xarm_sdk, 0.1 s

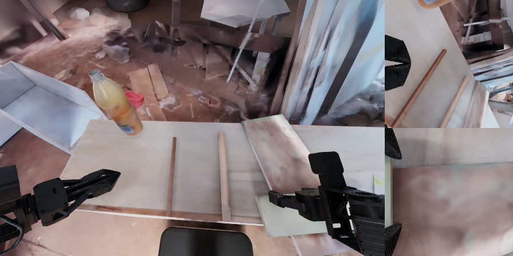R 285 -248 16, 40 5 -92, 12 -99 0, 95. L 275 280 132, 59 -59 -56, -71 -71 0, 0. Camera 170 24 560, 55 8 -83, 7 -100 -6
right.set_servo_cartesian([285.2, -248.2, 16.4, -180.0, -23.5, 6.9])
right.set_gripper_position(850)
left.set_servo_cartesian([274.7, 279.9, 132.4, -179.8, -56.1, -45.3])
left.set_gripper_position(0)

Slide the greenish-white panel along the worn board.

right.set_servo_cartesian([249.4, -255.3, 12.6, -179.9, -22.5, 7.3])
left.set_servo_cartesian([274.7, 279.8, 132.3, -179.7, -56.0, -45.4])
